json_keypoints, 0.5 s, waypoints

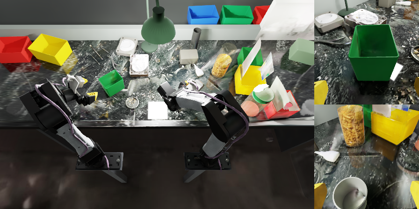R 310 -215 119, 61 -72 -33, -77 -64 -1, 94. L 341 319 107, 62 -71 -33, -76 -65 -2, 94. Camera -181 -16 890, 48 0 -88, 0 -100 0
{"right": {"points": [237.5, -128.0, 158.8, 353.9, -178.4, 119.2, 266.5, -251.2, 118.6]}, "left": {"points": [266.1, 403.8, 147.1, 297.5, 281.5, 105.9, 383.7, 355.8, 108.4]}}

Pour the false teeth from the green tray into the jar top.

{"right": {"points": [237.4, -128.1, 158.8, 353.9, -178.4, 119.4, 266.4, -251.4, 118.7]}, "left": {"points": [262.8, 399.6, 152.0, 293.4, 275.2, 116.4, 380.9, 348.9, 117.9]}}
